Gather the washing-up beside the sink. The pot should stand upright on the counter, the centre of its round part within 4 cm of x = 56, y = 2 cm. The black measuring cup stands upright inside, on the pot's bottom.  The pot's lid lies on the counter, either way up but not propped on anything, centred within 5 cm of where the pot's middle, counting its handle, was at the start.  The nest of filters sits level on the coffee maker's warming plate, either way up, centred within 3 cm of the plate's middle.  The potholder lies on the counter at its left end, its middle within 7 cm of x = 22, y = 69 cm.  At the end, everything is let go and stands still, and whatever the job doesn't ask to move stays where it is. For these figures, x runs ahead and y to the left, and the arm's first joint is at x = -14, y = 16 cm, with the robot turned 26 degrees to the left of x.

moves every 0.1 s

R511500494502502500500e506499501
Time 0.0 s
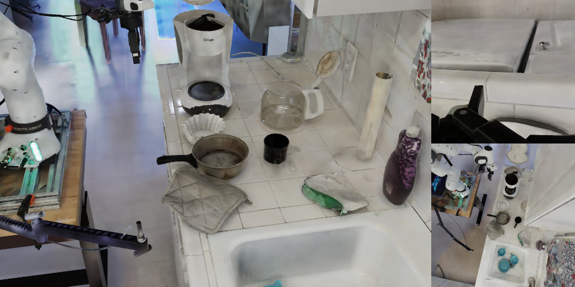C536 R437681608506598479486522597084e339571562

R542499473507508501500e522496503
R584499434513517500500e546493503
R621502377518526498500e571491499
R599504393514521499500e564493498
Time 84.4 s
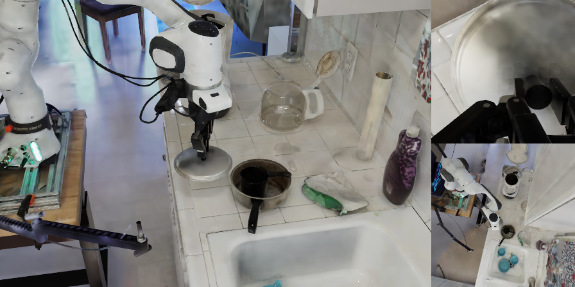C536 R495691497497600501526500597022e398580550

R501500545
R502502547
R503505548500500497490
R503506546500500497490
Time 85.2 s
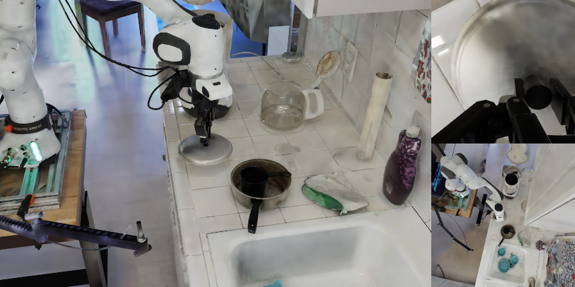C536 R496698519497600500525500597022e396578554

R503543502
R504539501
R505535501
R506524500
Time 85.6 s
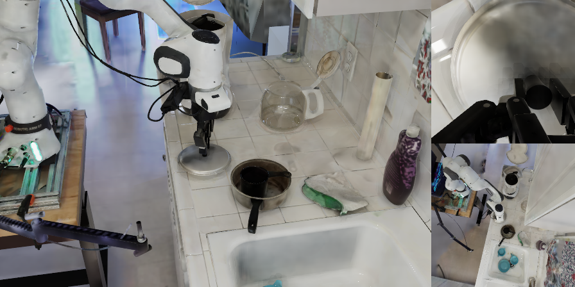C536 R495708520497600500526501596022e400580555

R506515500501500497490
R506508499501500497490
R505505499502500497490
R505504499502500497522
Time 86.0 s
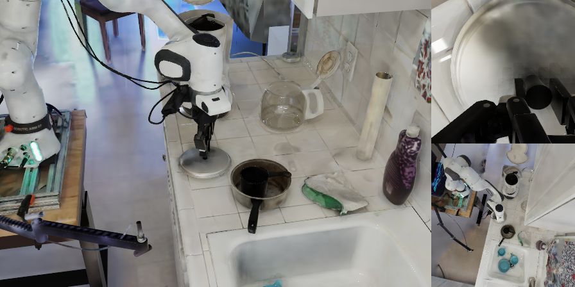C536 R495709520497600499527501596022e402581556

R505504499502500497522
R504505499501499498522
R502505499501499499514
R500505500
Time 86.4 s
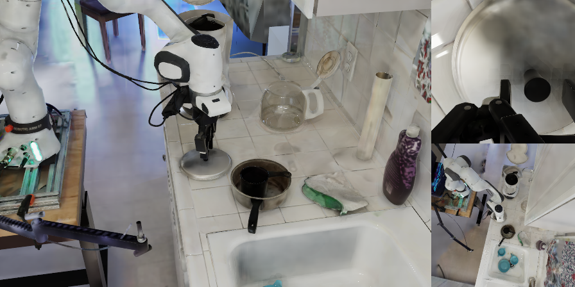C536 R497710520499600501527500596044e402581555

R499504500
hold
hold
hold
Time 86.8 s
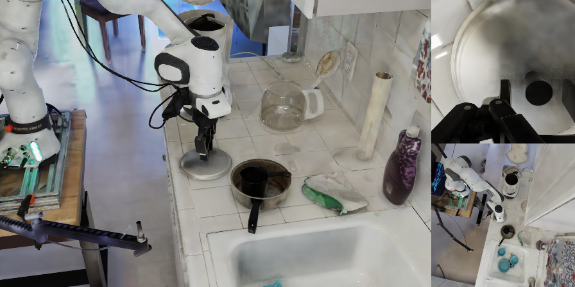C536 R496711520499600501526499596044e402582555

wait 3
R500489500
R500479500
R507461497499500500500
R513445493497500501500
R523448486495500502500
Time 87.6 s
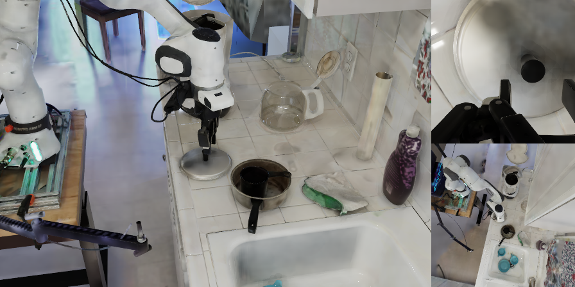C536 R500703519501600501525499597044e401581555

R531459481494501503500
R536473478492502505500
R527488481493503505500
R531496478492503506494
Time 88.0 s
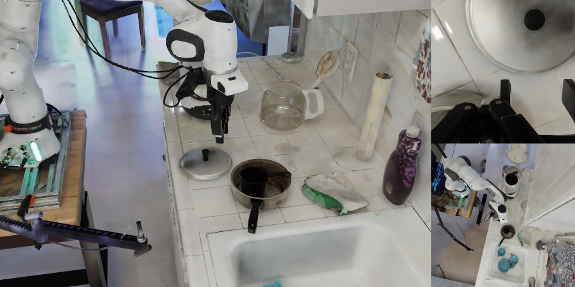C536 R509693515502600498524502597043e403582555

R534499476491503506494
R537498474490503506495
R530498478491503505500
R527498480492503505500e528525496
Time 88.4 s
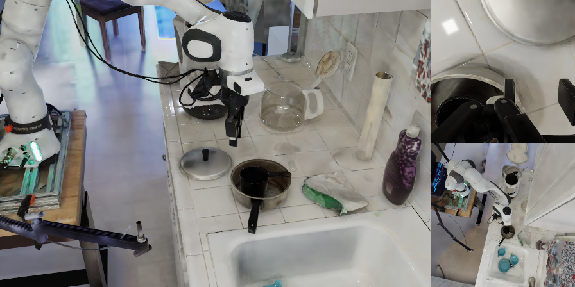C536 R517693511500600492524507597037e410588555

R523497482493503505500e525523495
R521496484494503505500
R519496485494503504500
R516497488494503504500
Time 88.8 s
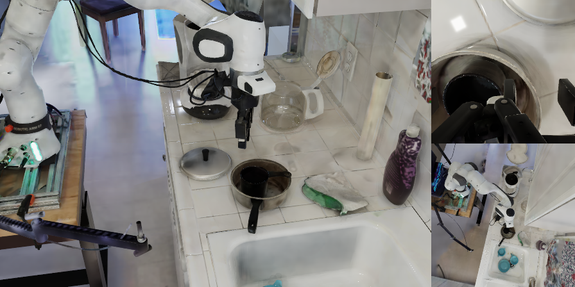C536 R523692507499599489524511596037e415592554

R511498491495503504500
R509498492496503504500
R509498492496503504500
R509498492495503503500
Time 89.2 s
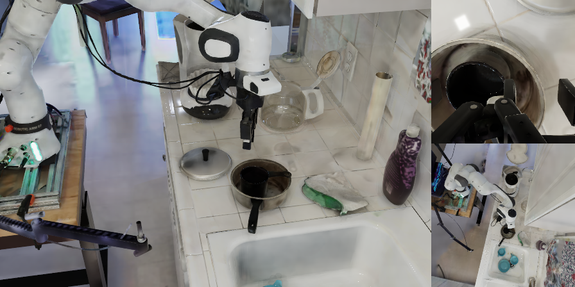C536 R526692506498599488524512596037e417594553

R510498492495503503500
R508498493496503503500
R505498494496503504500
R502499495496503503500
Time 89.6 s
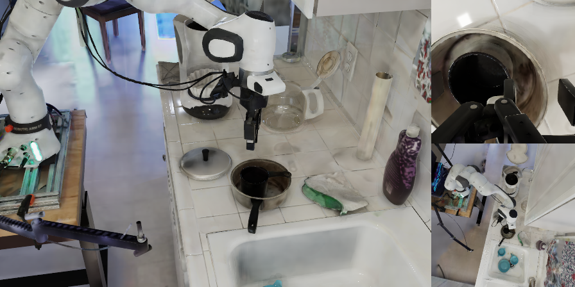C536 R528692505498599487524513596037e419597553

R501499496497503503500
R500499497497503503500
R500498497497503503500
R501499497497502502500
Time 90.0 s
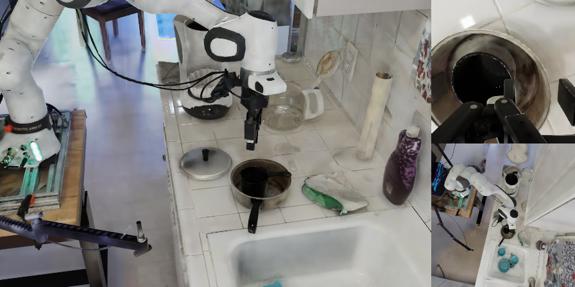C536 R528691504497599486525515596037e420597553

R501500498498502502500
hold
hold
hold
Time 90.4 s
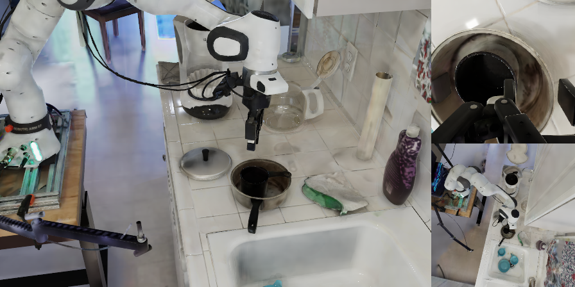C536 R528692504494599484527517595037e421599553

hold
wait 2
R499499502
R507505504
R514511506
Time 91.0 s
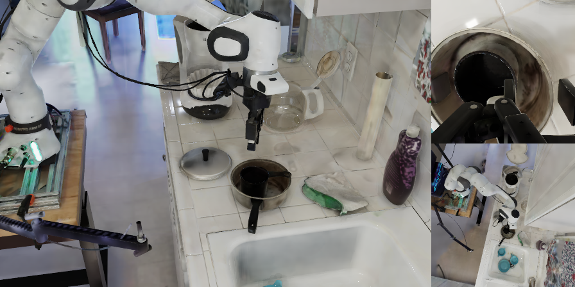C536 R529692504494599484527517595037e422600553

R523522507
R530532506
R529534505
R523538501
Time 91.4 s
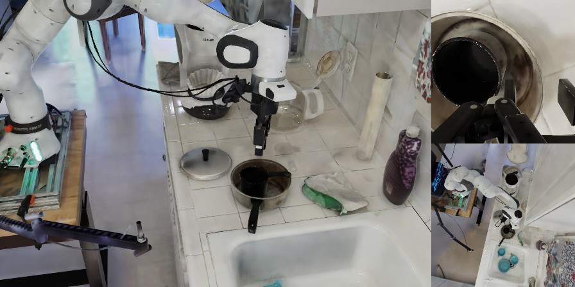C536 R535699506494598483526518595037e426606552

R517538499
R512530498
R510525498
R509521498501500497500
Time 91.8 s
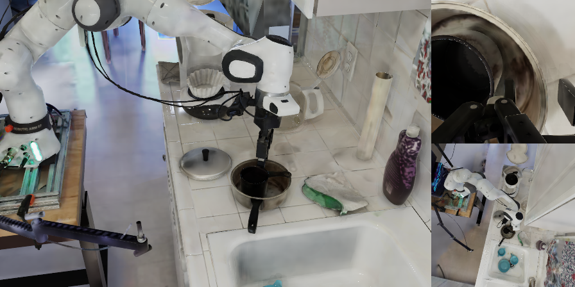C536 R536708505492598483526519595037e430612551

R509514500502500496500
R508509501502500496500
R508505502502500496500
R507502502502500497463
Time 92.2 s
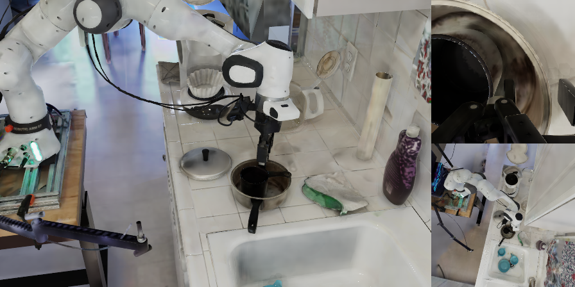C536 R536711504492598483526519595036e431614551

R507502502502500497463
R506502502502500497466
R505502501501499498476
R503502500500499499486
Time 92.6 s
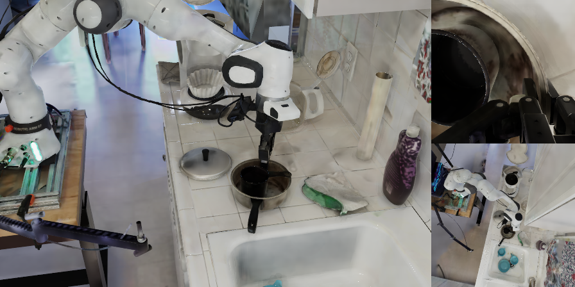C536 R538711504494599484527517595006e431614551

R501502501500499499494
R500503501500499500494
R500503501500499500494
R499503502
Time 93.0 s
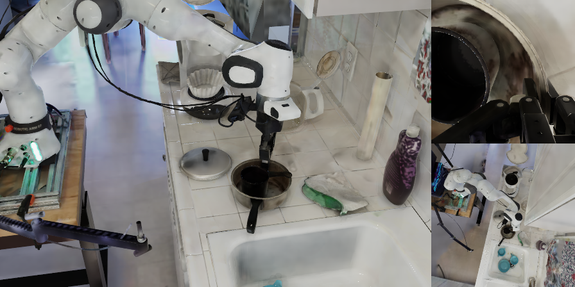C536 R538711504495599484527517595006e431614551

R499503502
R499503501
R499503501
R498495501
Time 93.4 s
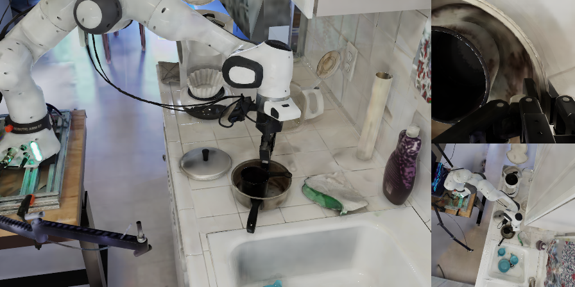C536 R538711504495599484526517595006e431614551

R498488501
R498483501
R498478501
R498479502
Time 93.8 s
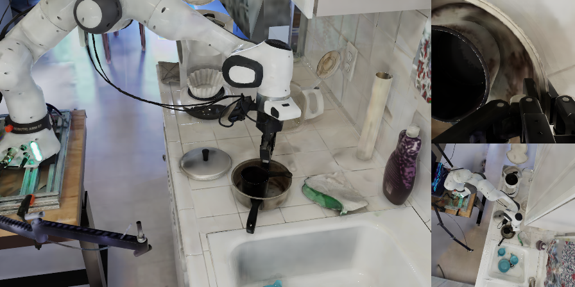C536 R539710504496599484527517595006e431614551

R497480501
R497481501
R496481500
R496481500
R496481500
R496482499
